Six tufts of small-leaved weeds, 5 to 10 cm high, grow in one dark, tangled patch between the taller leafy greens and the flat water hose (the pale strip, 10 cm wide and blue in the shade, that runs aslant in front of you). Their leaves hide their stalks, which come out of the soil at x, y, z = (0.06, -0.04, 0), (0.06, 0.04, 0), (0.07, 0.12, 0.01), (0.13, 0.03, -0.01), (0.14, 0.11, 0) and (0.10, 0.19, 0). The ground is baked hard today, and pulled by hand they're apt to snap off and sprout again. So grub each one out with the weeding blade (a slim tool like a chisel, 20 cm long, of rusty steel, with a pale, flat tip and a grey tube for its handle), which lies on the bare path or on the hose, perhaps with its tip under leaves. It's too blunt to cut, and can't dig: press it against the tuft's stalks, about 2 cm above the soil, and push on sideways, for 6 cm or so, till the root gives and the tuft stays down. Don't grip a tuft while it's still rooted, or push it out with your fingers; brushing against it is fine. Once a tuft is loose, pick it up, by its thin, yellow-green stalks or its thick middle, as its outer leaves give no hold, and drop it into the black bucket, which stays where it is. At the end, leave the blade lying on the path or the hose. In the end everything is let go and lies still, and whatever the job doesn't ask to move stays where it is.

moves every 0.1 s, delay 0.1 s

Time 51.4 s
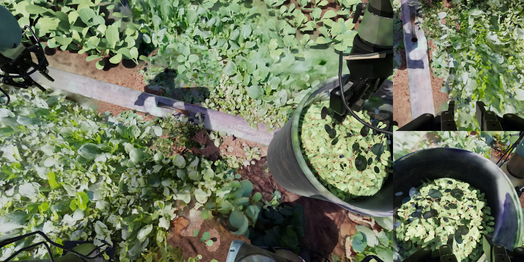C569 R577610300518594470414500449044 L383641342516598492455500411033

R392499520
R397511518
R414522515
R428529513
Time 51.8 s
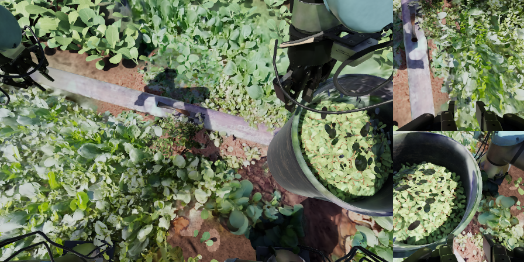C569 R551609305518594470414500449044 L383641342516598492455500411033

R439538512
R444544512501500501500
R441558513502500502500
R436569515503501502500
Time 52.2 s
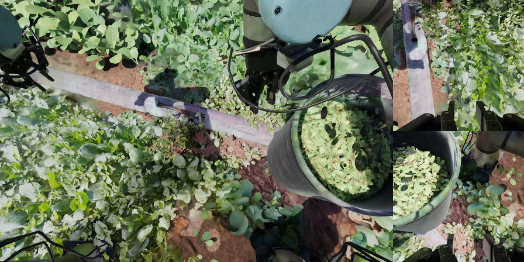C569 R534618308518594471414500449044 L383641342516598492455500411033

R431579517505501503500
R429585518506501504500
R428589519507502504500
R428591520508502505500
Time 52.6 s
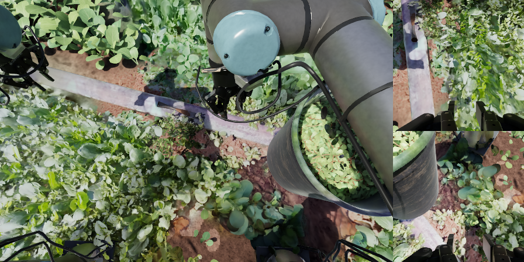C569 R519635312515595474413500450044 L383641342516598492455500411033

R428592520509502505500
R429593520509502505500
R432595519509502505500
R435596517508502505500
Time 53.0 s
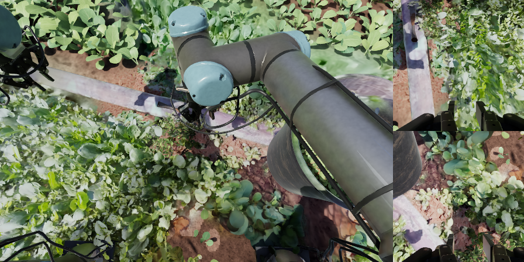C569 R501657317511597481413500452044 L383641342516598492455500411033

R448598512507501504500
R460598506505501503500
R475590501504500502500
R487581497
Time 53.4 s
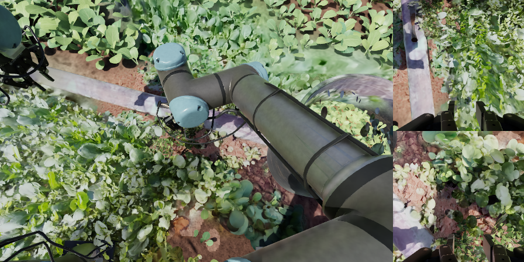C569 R488681320508599487412500453044 L383641342516598492455500411033

R495563495
R499547495
R500530496
R500518498
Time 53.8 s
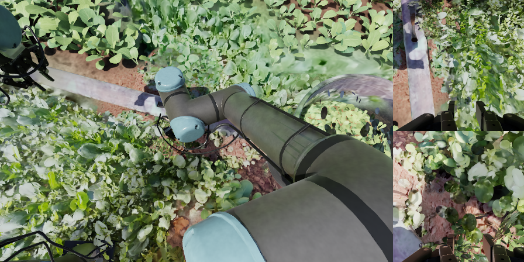C569 R486697320507599488412501452044 L383641342516598492455500411033

R500510499
R500505500
R500503500
hold
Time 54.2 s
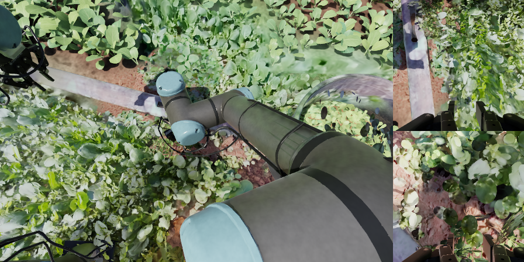C569 R486700319507599488412501452044 L383641342516598492455500411033

hold
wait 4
R500506500
R501513500
R501527499
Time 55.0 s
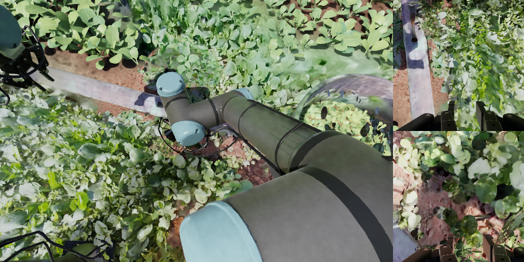C569 R486701319507599488412501452044 L383641342516598492455500411033

R501539498499500500500
R501542497
R502541497
R502534497
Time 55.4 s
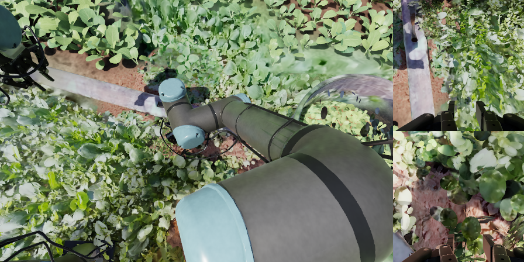C569 R486709319507599488412500452044 L383641342516598492455500411033

R502527497
R501518498
R500511499
R500506499
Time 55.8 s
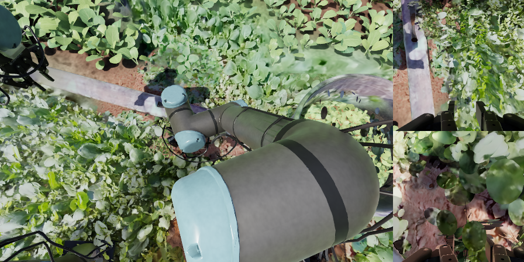C569 R486716318507599487412500452044 L383641342516598492455500411033

R500503500
hold
hold
hold
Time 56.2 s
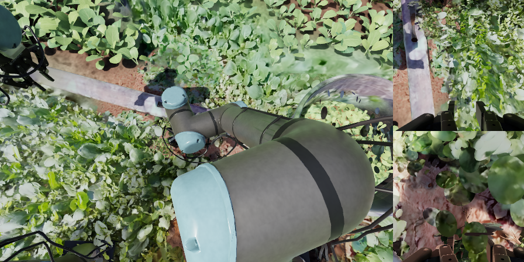C569 R486717318507599487412500452044 L383641342516598492455500411033

R500499500500500500460
R500499500500500500460
R500499500500500500460
hold
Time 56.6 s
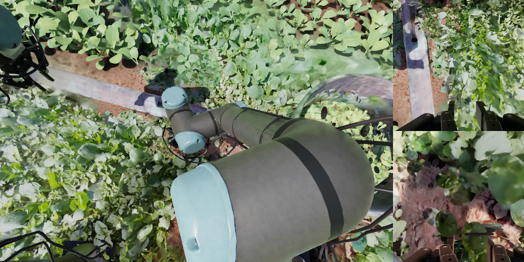C569 R486717318507599487412500452038 L383641342516598492455500411033

R501497499500500500469
R500497499500500500484
R500497499500500500487
R500498499500500500487
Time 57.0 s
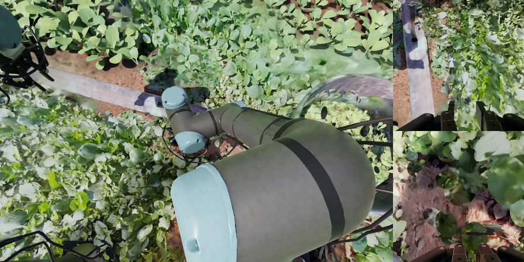C569 R486717318507599487412500452013 L383641342516598492455500411033

R500498500500500500487
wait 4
R499491501
R499483503
R497460506
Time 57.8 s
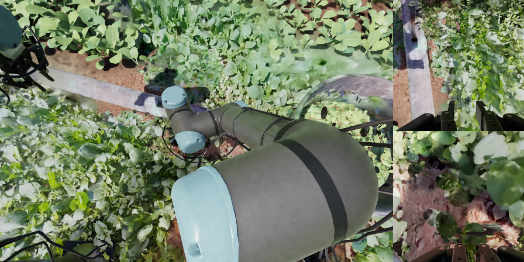C569 R487716318507599487412500452013 L383641342516598492455500411033

R495439509
R499417509
R503402509
R515394504
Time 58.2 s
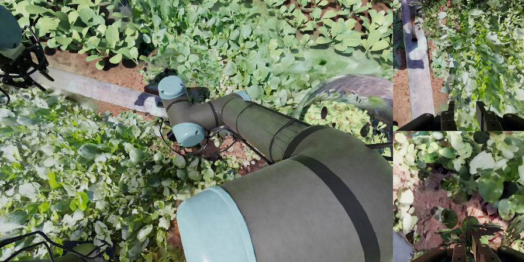C569 R486703319507599487412500452013 L383641342516598492455500411033

R527391499
R542393492
R552396487
R560399483
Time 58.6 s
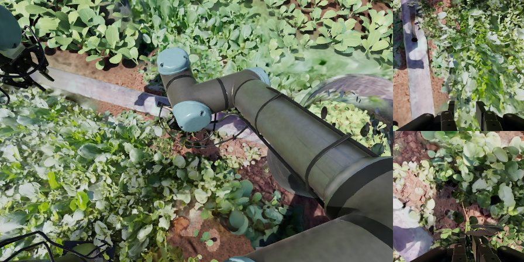C569 R491677320507599487412500452013 L383641342516598492455500411033

R564401481
R567403480
R568404479
R569405479
